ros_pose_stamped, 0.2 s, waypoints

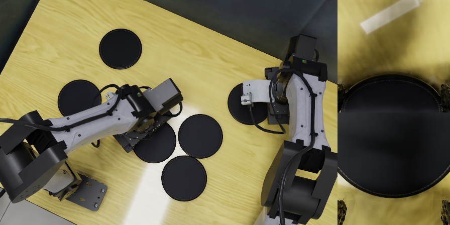R 395 -168 24, 1 -1 -100, 91 41 1, 94. L 201 110 15, 1 0 -100, 89 -45 1, 94. Camera 62 -20 1059, 19 8 -98, 40 -92 0
right_pose: {position: {x: 0.3945, y: -0.1680, z: 0.0235}, orientation: {x: 0.545, y: 0.838, z: 0.001, w: 0.006}}
right_gripper: {position: 0.0940}
left_pose: {position: {x: 0.2008, y: 0.1098, z: 0.0147}, orientation: {x: 0.852, y: 0.524, z: 0.002, w: 0.003}}
left_gripper: {position: 0.0940}

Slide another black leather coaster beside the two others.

right_pose: {position: {x: 0.3946, y: -0.1680, z: 0.0236}, orientation: {x: 0.545, y: 0.838, z: 0.001, w: 0.006}}
left_pose: {position: {x: 0.1971, y: 0.1055, z: 0.0147}, orientation: {x: 0.855, y: 0.519, z: 0.003, w: 0.001}}
